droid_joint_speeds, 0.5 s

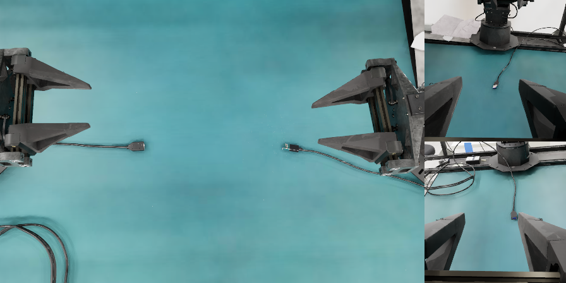R joints 5 -48 72 8 -18 -1, -21 -169 245, -6 99 -11, 99 5 -11, 47. L joints -1 -49 71 -7 -19 3, 3 166 253, 2 -100 -7, -100 -3 5, 46. Camera -152 -5 779, 20 -1 -98, -2 -100 1

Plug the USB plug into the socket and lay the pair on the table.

[0.33, 0.49, 0.12, 0.46, -0.39, -0.02, 0.27, -0.10, 0.44, 0.04, -0.17, -0.20, 0.04, 0.27]
